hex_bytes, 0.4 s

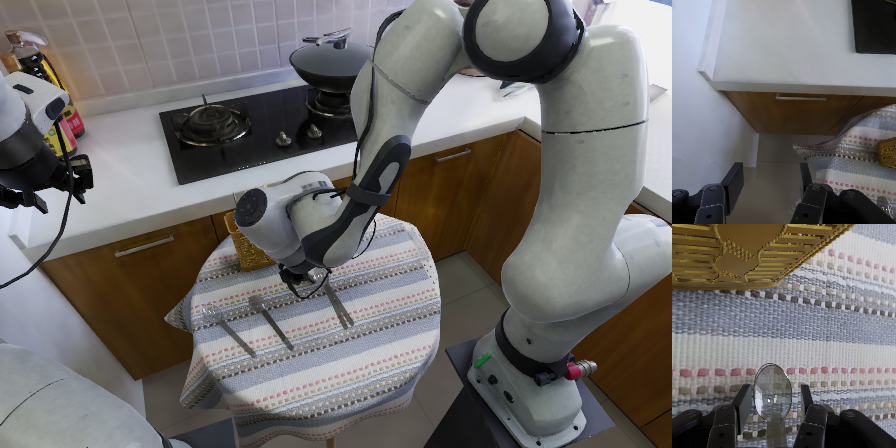R -39 762 547, 30 91 28, 85 -39 34, 45. L -446 426 450, -22 91 35, 88 4 47, 50. Camera 791, 0 73 68, 100 0 0

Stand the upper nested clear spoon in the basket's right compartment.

8017FB8348008008007D48008008008008008006DA
